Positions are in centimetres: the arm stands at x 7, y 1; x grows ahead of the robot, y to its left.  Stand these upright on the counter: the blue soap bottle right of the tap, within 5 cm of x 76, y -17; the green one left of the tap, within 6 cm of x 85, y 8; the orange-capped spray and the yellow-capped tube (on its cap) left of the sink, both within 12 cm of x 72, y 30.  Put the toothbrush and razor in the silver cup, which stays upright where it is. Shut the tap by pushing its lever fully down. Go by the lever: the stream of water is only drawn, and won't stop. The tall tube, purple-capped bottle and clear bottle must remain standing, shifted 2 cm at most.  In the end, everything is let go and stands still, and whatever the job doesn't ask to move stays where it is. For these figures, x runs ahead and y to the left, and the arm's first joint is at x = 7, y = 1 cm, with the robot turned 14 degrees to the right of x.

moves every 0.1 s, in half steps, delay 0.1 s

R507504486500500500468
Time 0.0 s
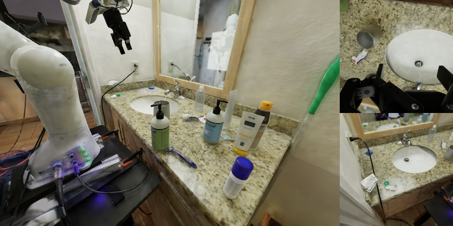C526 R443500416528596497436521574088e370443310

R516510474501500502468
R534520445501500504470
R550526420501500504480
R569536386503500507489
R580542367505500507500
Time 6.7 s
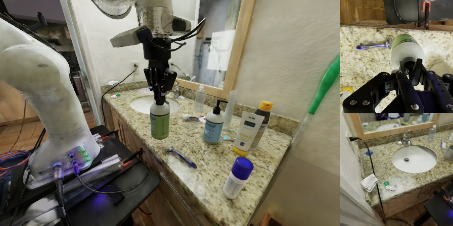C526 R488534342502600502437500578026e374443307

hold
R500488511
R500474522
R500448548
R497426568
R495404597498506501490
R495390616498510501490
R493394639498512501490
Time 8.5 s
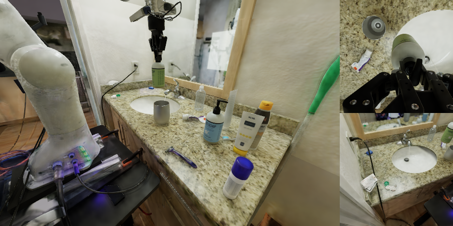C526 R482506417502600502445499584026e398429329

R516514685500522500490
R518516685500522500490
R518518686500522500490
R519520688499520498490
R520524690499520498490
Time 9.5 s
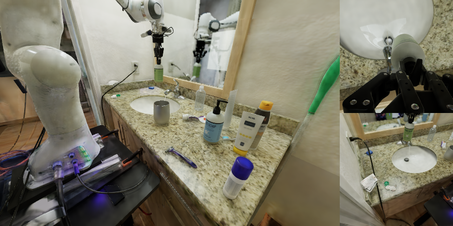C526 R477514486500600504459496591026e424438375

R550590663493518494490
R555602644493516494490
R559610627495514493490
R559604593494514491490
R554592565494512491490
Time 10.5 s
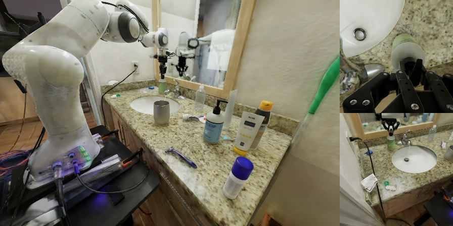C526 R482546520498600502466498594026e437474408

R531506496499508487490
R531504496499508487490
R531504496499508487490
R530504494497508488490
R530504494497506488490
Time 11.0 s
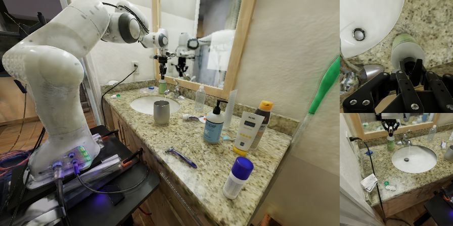C526 R482546520498600502466498594026e437475408

R526504494498506490490
R516504498500504494490
R508504499
R501504497
hold
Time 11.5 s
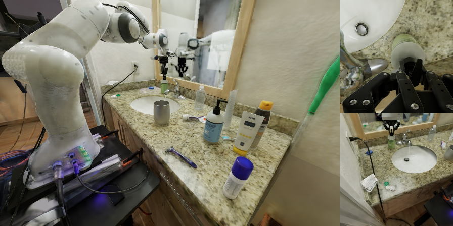C526 R486547520503600501469500595026e437475408

hold
hold
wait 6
R499500496500500500530
R499500496498500501530
R499500496498500501530
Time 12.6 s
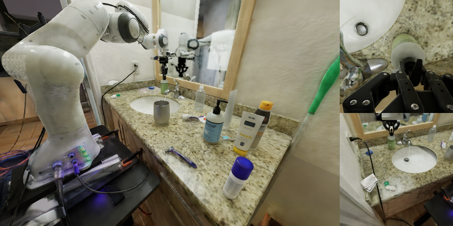C526 R486547520503600501469500595030e437475408

R499500498498500501522
R499484498498500501513
R499470498
R499438496500498500500
R497414497
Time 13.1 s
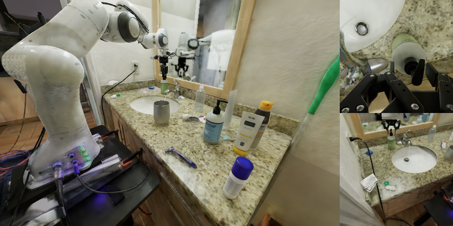C526 R486545520503600502469499595055e436474408

R503408492500494496500
R510416487501490491500
R535432469503484486460
R555446448503478481460
R580464425509470473460
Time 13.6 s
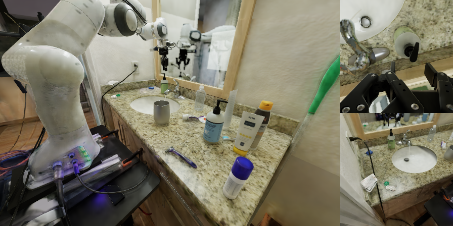C526 R489530518509600504466499594048e435467404

R596474406513464467462
R596500391515462466472
R584526381513462469481
R561564383507466476490
R541588393505470481500
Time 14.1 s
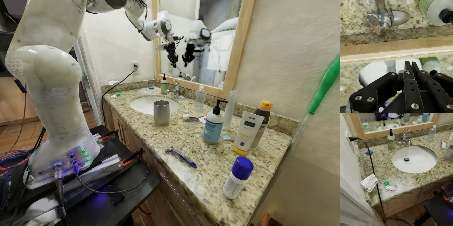C526 R510523506528594519449498586006e434450390

R514580421506476487500
R494562447504482490500
R477542464504486494500
R469528476502490495500
R468518480503492497500
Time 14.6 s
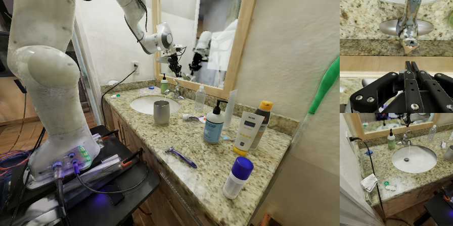C526 R513539492532591524440500580006e433443381

R469512482501496497500
R470512484
R473512485
R470520484
R472526483
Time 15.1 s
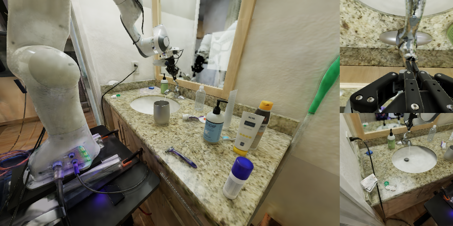C526 R507543488532591526439500579006e430441378

R473532485
R475534486
R479532491
R484530493
R488524498
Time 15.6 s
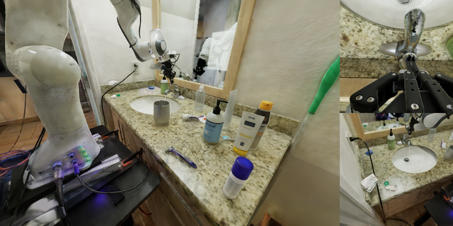C526 R502549484532591525439500579006e429440377

R494518500
R497512503
R498512505
R498512505
R499512507
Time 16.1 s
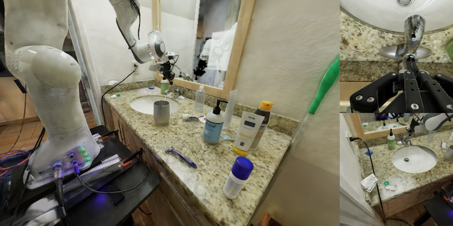C526 R501550483533591526439499579006e428439376

R499512507
R499512507
R499512507
R499512507
R499512507
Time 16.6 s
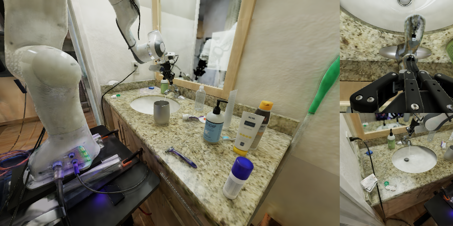C526 R501550483533591526439500579006e428439376

R499512507
R499512507
R499512507
R499512507
R497498503
R494482502
R491462499
R488442496498504501500
R490426487498506501500
R494418479500510500500
R499420464501512502540
R501428454499516503540
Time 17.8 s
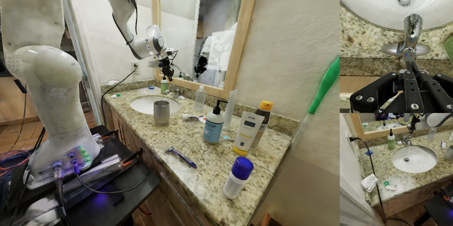C526 R500543481534591525441500580007e425437372

R510436438499518503540
R514440428500522504539
R525444402498528505530
R532446380498536505521
R541450354499544507513
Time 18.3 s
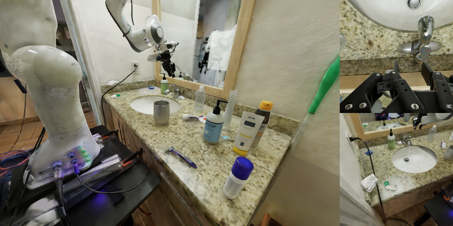C526 R502535468535592519452501588047e421432363

R547454337499552507500
R552460329499558507500
R553466326500560506500
R554470328500562506500
R555474330500564506500
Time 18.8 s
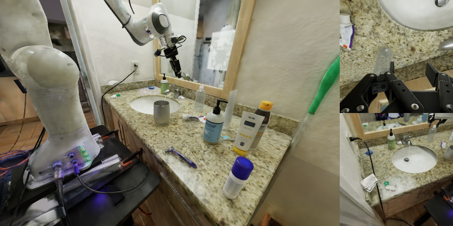C526 R512531437534594505485500599056e416429350

R556474331500566506500
R558474333500566506500
R559474334502564506500
R562476336502562506500
R562476336504560505500
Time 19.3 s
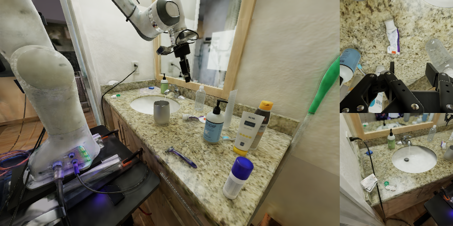C526 R522531403528596492527500596056e414428342

R562478336504556505500
R563478339504552505500
R565478343504546505500
R560478364503538503500
R559476384503530503500
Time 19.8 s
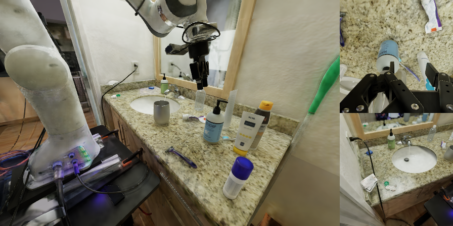C526 R532531370521597485558500582056e414428338

R550478420503518501500
R545480445501512502500
R536480477
R533480496
R529478503
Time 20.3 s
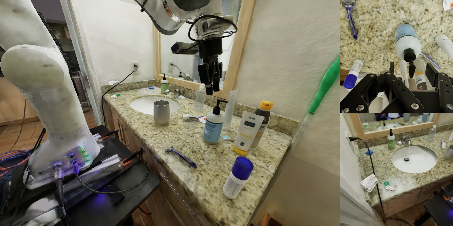C526 R536531355519597483567500574056e415428336

R528478506
R526478505
R526476505
R523478504
R519484503
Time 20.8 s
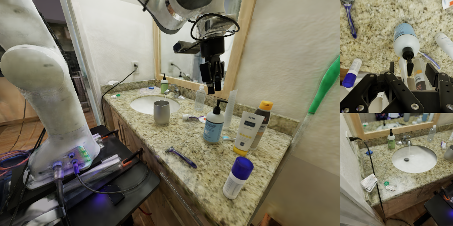C526 R538530355518597483567500574056e416428337

R512490502
R505496502
hold
hold
R496500500
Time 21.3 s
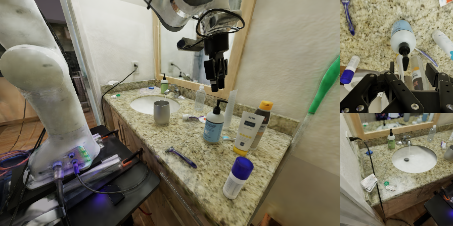C526 R540528355518597483567501574056e418429338

R496500500
R496500500
R496500500
R496500500
R496500500
R496500500
R497512499
R499522496
R501540493
R508554493
R514566492
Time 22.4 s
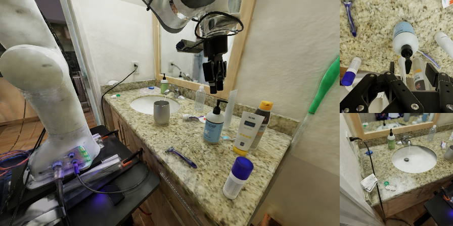C526 R539531354517597483567502574056e418429339

R519572493
R520572492
R520568492
R520556492
R519544494
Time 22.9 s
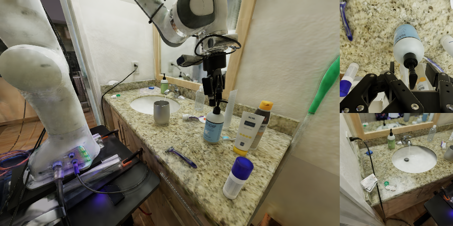C526 R540542353516597482567502574056e423429342

R516528496
R514516499
R513510499503498497500
R513506499503498497500
R512506497502498495460
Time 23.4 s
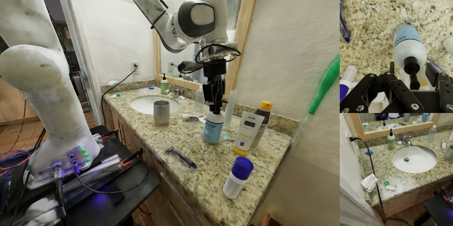C526 R540546353516597483567502574056e425430343

R512506497502498495460
R508506499503498497460
R504506500501498497460
R501504504502500499465
R500504504500500500474
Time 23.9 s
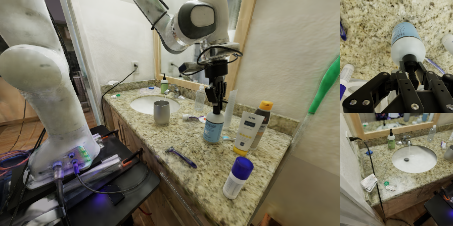C526 R542546352518597484567500575026e426430343

R499490503500500500474
R499474503500500500474
R499450503
R499424503
R498414501
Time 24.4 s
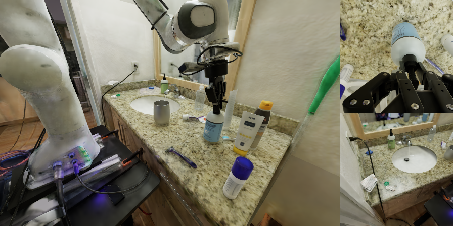C526 R542546352518597484567500575026e425430343

R497412499
R495430498
R494450496
R494464496
R495470498
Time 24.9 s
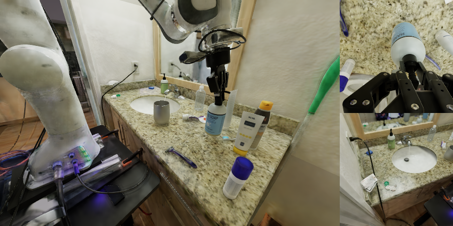C526 R542538353519597485567498575026e422429341

R497472497
R497472497
R497474497
R499478498
R499486498
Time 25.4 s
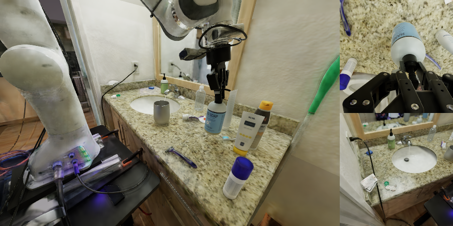C526 R542535353518597485567499574026e421429340

R499496498
hold
R501504497
R501506497
R501506497
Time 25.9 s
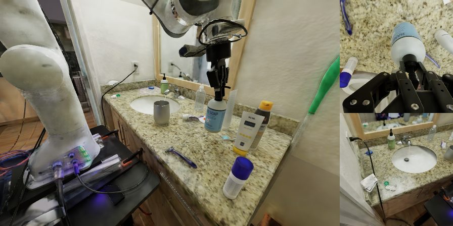C526 R542533353518597485566500575026e420429340

R501506497
R501506497
R501506497
R501504497
hold
